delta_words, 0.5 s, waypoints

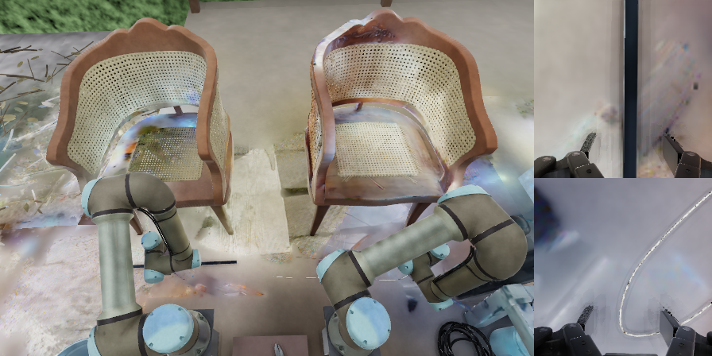R 645 1385 404, -1 100 0, -66 0 75, 69. L -500 1392 454, 0 100 0, 4 0 -100, 69. Camera 1409, -2 82 57, 100 2 0

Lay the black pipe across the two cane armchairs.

R left 1 down 6 cw 1 tipright 1 close 56 L away 1 tipaway 0 close 69
